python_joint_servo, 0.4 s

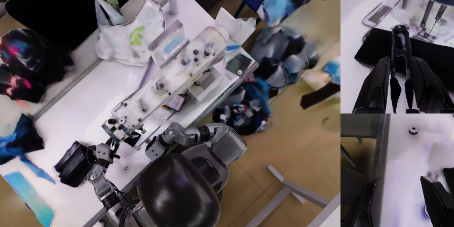R joints -15 -11 50 -37 -30 49 63, 107 84 67, -7 80 -60, 100 8 -1, 41. L joints -8 50 -4 2 -24 9 -55, 259 160 41, 44 -74 -51, -85 -53 3, 22. Camera 147 -59 792, 5 -4 -100, -66 -75 0
right.servo_j([-0.266, -0.199, 0.866, -0.649, -0.516, 0.849, 1.106])
right.gripper.move(0.041)
left.servo_j([-0.145, 0.870, -0.067, 0.037, -0.414, 0.153, -0.955])
left.gripper.move(0.022)

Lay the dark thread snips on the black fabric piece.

right.gripper.move(0.042)
left.servo_j([-0.183, 0.848, -0.094, -0.001, -0.403, 0.203, -0.905])
left.gripper.move(0.016)
